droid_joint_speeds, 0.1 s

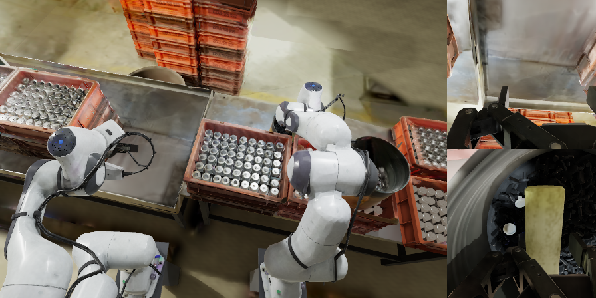R joints 2 21 -8 -111 -1 131 8, 609 -379 143, -3 -7 -100, 24 97 -7, 53. L joints 1 -62 8 -161 4 126 4, 347 352 388, 46 -1 -89, 1 100 -1, 88. Camera -84 -37 1192, 49 1 -87, 6 -100 1

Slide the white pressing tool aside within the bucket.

[-0.03, -0.01, 0.04, -0.02, -0.03, 0.02, 0.04, 0.41, 0.00, 0.00, 0.00, 0.00, 0.00, 0.00, 0.00, 0.00]
